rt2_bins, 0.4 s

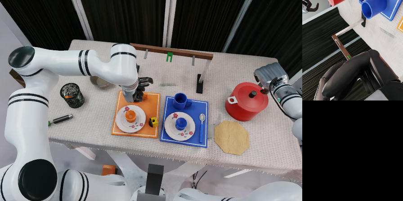R 485 -371 178, 8 8 -99, 93 34 11, 36, tips -23 98 117, -41 127 136, -37 79 86, -44 88 62, -63 86 55. L 405 65 215, 69 -64 -34, 10 55 -83, 25, tips 4 94 112, 25 117 141, 24 83 82, 40 84 70, 57 81 61. Camera 5 1 834, 47 7 -88, 15 -99 0

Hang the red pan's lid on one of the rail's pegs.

0 130 128 133 121 130 73 151 128 128 128 128 128 128 128 128 128 128 128 128 128 128 128 128 128 128 128 128 128 179 128 128 128 128 128 128 128 128 128 128 128 128 128 128 128
